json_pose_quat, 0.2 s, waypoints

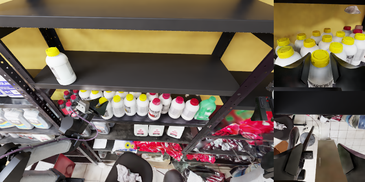R 275 -563 195, 46 1 -89, 1 -100 -1, 87. L 370 220 159, 83 -46 33, -48 -88 -1, 47. Camera -49 9 703, 68 3 -74, 5 -100 0
{"right": {"position": [0.275, -0.563, 0.195], "rotation": [0.005, -0.972, -0.003, -0.236], "gripper": 0.087}, "left": {"position": [0.370, 0.220, 0.159], "rotation": [0.200, 0.559, -0.146, 0.791], "gripper": 0.047}}

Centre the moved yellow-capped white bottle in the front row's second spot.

{"left": {"position": [0.374, 0.224, 0.158], "rotation": [0.179, 0.566, -0.131, 0.794], "gripper": 0.004}}
